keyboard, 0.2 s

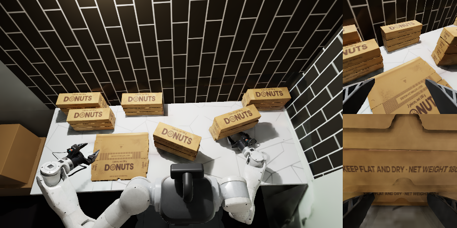R 408 1319 588, -32 39 87, 94 0 34, 80. L -456 1071 403, 40 57 71, 87 -1 -49, 80. Camera 1348, -2 87 50, 100 2 0

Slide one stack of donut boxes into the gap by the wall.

R> a1 w2
